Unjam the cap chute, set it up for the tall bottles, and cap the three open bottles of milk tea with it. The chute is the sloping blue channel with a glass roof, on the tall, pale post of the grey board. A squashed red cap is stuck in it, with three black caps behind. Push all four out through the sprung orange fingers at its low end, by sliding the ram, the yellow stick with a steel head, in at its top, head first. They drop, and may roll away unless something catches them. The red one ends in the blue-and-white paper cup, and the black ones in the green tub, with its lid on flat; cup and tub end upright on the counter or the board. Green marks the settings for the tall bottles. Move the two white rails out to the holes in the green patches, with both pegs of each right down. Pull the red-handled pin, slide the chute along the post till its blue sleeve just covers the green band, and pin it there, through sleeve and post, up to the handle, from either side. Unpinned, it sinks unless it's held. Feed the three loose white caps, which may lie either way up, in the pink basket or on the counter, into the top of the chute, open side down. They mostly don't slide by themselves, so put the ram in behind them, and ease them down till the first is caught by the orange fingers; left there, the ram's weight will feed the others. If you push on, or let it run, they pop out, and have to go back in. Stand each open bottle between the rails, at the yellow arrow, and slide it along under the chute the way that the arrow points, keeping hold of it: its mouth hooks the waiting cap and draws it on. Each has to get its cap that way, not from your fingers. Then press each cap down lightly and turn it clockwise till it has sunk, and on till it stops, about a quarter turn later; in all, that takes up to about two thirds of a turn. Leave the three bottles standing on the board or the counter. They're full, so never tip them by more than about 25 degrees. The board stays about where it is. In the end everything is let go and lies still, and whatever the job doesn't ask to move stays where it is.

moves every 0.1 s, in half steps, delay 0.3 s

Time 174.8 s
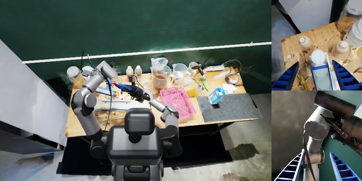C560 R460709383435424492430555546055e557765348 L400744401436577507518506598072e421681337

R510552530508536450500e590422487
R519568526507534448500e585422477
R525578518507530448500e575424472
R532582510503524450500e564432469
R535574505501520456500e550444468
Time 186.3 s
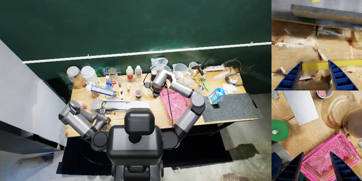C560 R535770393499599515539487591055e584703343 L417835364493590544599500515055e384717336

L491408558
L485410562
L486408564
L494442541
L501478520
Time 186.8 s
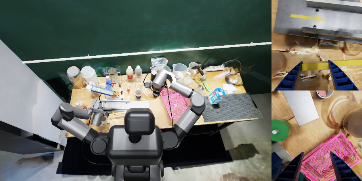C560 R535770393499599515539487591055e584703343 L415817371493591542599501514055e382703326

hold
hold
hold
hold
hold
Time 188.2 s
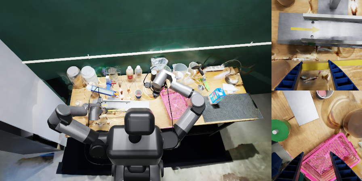C560 R535770393499599515539487591055e584703343 L416809375500591541600498503055e384693320

L468464490502520499490e538448471
L465454493506516498490e538448465
L464446495508512498490e539452461
L462442496510510499490e536458457
L465442499512506499490e530466457
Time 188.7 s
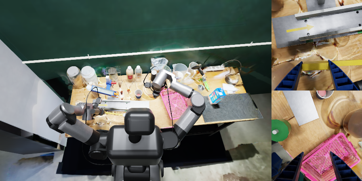C560 R535770393499599515539487591055e584703343 L413803372512591539598495481055e393681315

L473446499512502497490e527472462
L479458497510502497490e521480470
L485474500e511490480
L492490500e504496493
hold
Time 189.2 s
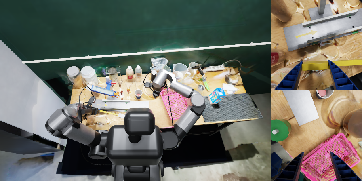C560 R535770393499599515539487591055e584703343 L406789371518587546596495473055e401672306

hold
hold
hold
L497496505e499500498
L489490520504502501490e498502501
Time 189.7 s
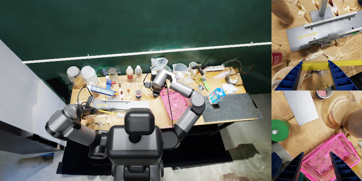C560 R535770393499599515539487591055e584703343 L404787371518586547596495473055e402671304

L477478539509506504490e495504503
L465468555512506505490e493504506
L453458566512508507490e492506508
L445450573513508509490e490508509
L435442573514510513490e490508509
L426434571512508515490e489510511
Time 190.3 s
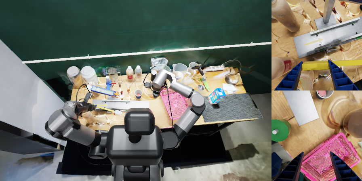C560 R535770393499599515539487591055e584703343 L399781380518583552595500469055e401672304

L415430568508506516490e489510511
L406424560507502519490e487512512
L395422548506498521490e486512510
L390420537504494524490e487512512
L383418527502488524490e489512511
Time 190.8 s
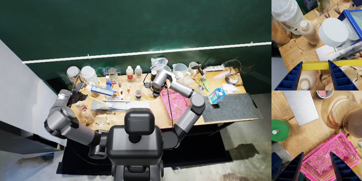C560 R535770393499599515539487591055e584703343 L380765398511580559592515462055e398674307

L380416515500484525490e487512512
L381416503500482525490e488512509
L386420493502478522490e487512507
L395426484501476520490e489510507
L410434480500478516490e492510508
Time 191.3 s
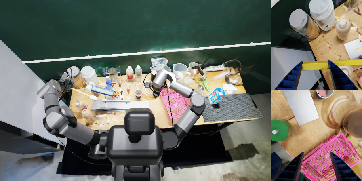C560 R535770393499599515539487591055e584703343 L350743404489579560589535471055e395677309

L426444480501480512490e493508506
L446458483503484510490e495506503
L468476490502490506490e498502501
L487490497e498500501
L496498501
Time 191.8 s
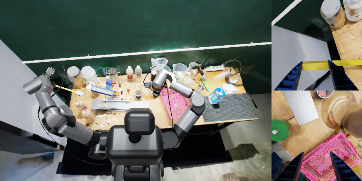C560 R535770393499599515539487591055e584703343 L327726399466576555587548488055e393679311

hold
hold
L496498501
L496498501
hold
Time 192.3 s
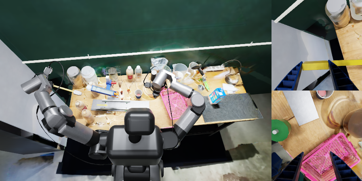C560 R535770393499599515539487591055e584703343 L324725398463575554587549491055e392679311

L505490505499496498490e503502510
L524472512497482488490e509508533
L540462516497472482490e512514553
L535470516498476486490e512514546
L514490507498490494490e505510526
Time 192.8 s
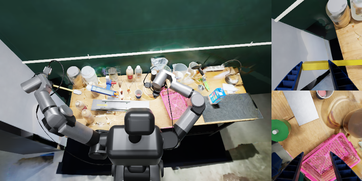C560 R535770393499599515539487591055e584703343 L325723398463577552588547494055e393680312

L503498503
hold
hold
hold
L512502505499502502490
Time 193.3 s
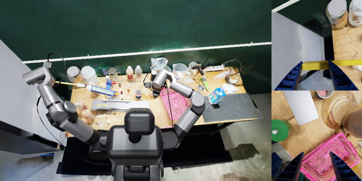C560 R535770393499599515539487591055e584703343 L330718400463580546592539505055e395681319

L523504508499502504490
L527500509499504504490
L527500507497504505490
L527500509497504505490
L529500509500504506490
L527500507500502506490
L522500505
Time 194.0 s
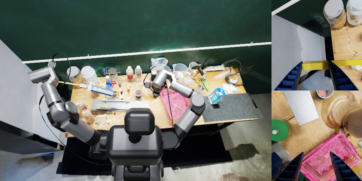C560 R535770393499599515539487591055e584703343 L336720402461580546590543502055e398678317

L520504505499504502490
L522508506
L524510506498502501490
L524508506498504501490
L524510506
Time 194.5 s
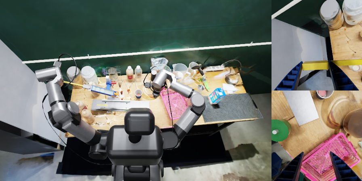C560 R535770393499599515539487591055e584703343 L342721404460579546589546499055e401675315

L527510507500504500490
L526510505
L522508505
L521508503
L523508500
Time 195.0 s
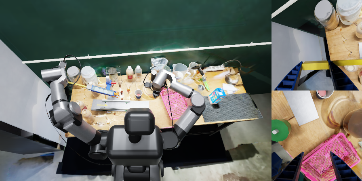C560 R535770393499599515539487591055e584703343 L349724406461580546589545496055e404673315

L527510499
L527510499
L525510500
L524510498
L524510498
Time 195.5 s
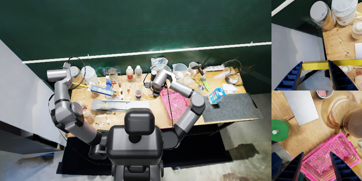C560 R535770393499599515539487591055e584703343 L355727406461580546589545496055e407671314

L518506499
L516504500
L516506500e498498492
L518506499e494500493
L519506501
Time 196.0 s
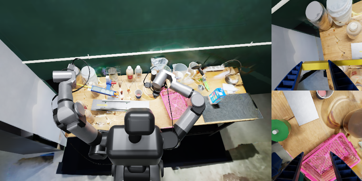C560 R535770393499599515539487591055e584703343 L361730406461580546589545496055e411669312

L516506500
L515504500
L513502501
L511502501
L508502500
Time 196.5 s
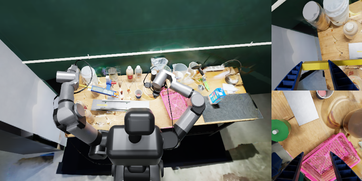C560 R535770393499599515539487591055e584703343 L365733405461580546589545496055e411669311

L508502500e488502495
L508500500e486504495
L511502503
L511502501
L508502500
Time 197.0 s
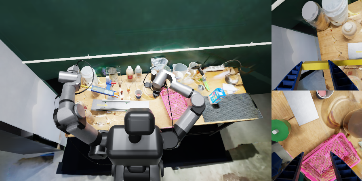C560 R535770393499599515539487591055e584703343 L367734405461580546589546496055e411668311

L509502502
L509500502
L509502502
L509502502e489504497
L509500502e486504495
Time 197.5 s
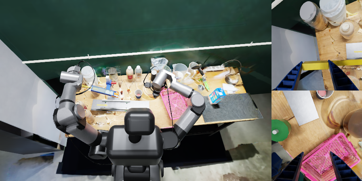C560 R535770393499599515539487591055e584703343 L370735405461580546589545496055e411668310

L508500500
L504498501
hold
hold
hold
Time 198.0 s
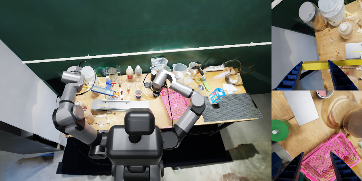C560 R535770393499599515539487591055e584703343 L371735405461580546589546496055e410668310

L501500502500502500514
hold
hold
L500498500498500501491
L500500500498500501490
L499502498500500500494
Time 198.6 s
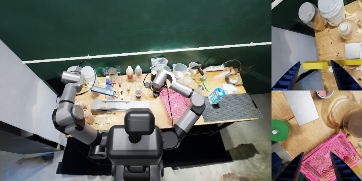C560 R535770393499599515539487591055e584703343 L371735405461580546589546495067e410669310

L498504499
hold
hold
L498502499500500500507
L498502499500500500507
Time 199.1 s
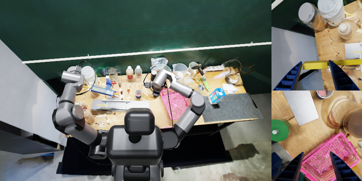C560 R535770393499599515539487591055e584703343 L372735405462580546589546495058e410669310

hold
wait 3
L500500500500500500508
L500500500500500500508
L500500500500500500505
hold
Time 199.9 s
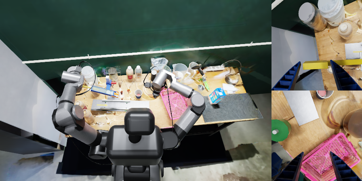C560 R535770393499599515539487591055e584703343 L371735405462580546589546495066e410669309

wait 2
L509480496
L521460492
L526452487500500500528
L523456477500500500528
L512474484501502502516
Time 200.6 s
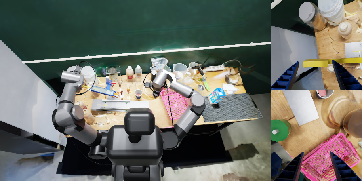C560 R535770393499599515539487591055e584703343 L372733404461580546589545495072e410668309

L505492495e494500491
Le491504498
hold
hold
hold
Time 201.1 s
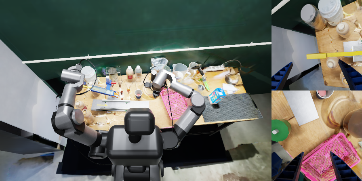C560 R535770393499599515539487591055e584703343 L375726401461580546588546495100e411667304

hold
L523512500498504492500e489504497
L578536498496518478500e462514489
L646552490494536462500e433528481
L690542477495548456500e415542477
L697514462498552459500e416550481
L664490457502548468500e430548485
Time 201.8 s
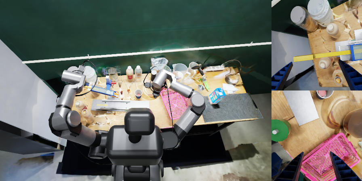C560 R535770393499599515539487591055e584703343 L387732400474584547592536486100e406669303

L603482467504532482500e456534491
L542490485502514493500e482514496
L510498497
hold
hold
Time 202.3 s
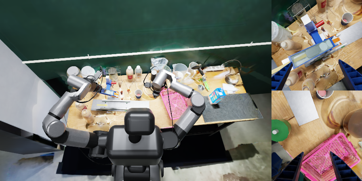C560 R535770393499599515539487591055e584703343 L424734392515587548587511452100e389679299

hold
L502504499499502498500e496504501
L512518497497508497500e487514507
L523536494496518491500e475528517
L532550489494526487500e462544522
L537556484493530481500e453560525
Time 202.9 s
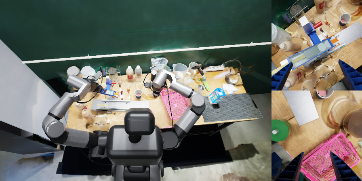C560 R535770393499599515539487591055e584703343 L425734392517586547586510450100e388681300

L540558479496536476500e447574520
L537554474501534471500e444588509
L528546472506530469500e445600494
L516536473512528468500e451608478
L499528473518520468500e458610457
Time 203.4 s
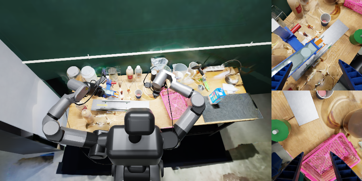C560 R535770393499599515539487591055e584703343 L434746388542583537570497428100e377695303

L481520474523512469500e467610438
L462512475528504474500e481602420
L446508475530494480500e496592406
L431508473532488487500e508578397
L420508472531484494500e521562393
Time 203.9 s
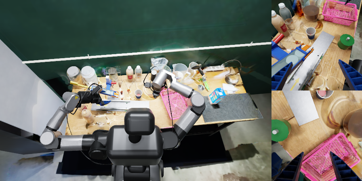C560 R535770393499599515539487591055e584703343 L435753381570561538551495414100e367722293

L417508468527480499500e531546397
L420506465522478505500e537532403
L427506466519478509500e540522415
L438504469515482510500e535512431
L454504473509486510500e528504451
